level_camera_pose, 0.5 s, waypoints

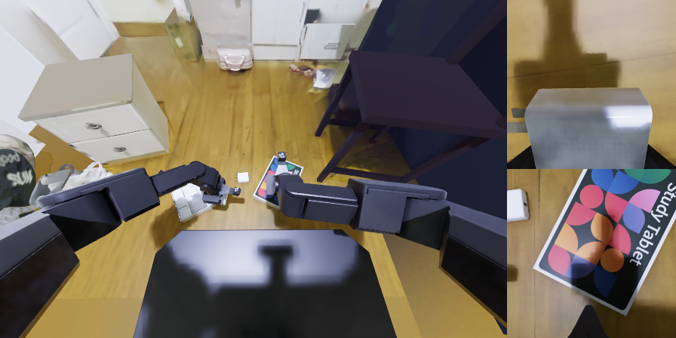R 91 553 255, -1 90 43, 100 1 1, 0. L -155 662 245, -1 100 -1, -13 -1 -99, 55. Base. Camera 761, 0 86 50, 100 0 0
R523638314499590543600501501000 L461666311499600499487499401055 B500500500

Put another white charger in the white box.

L436665307500600499544499410044
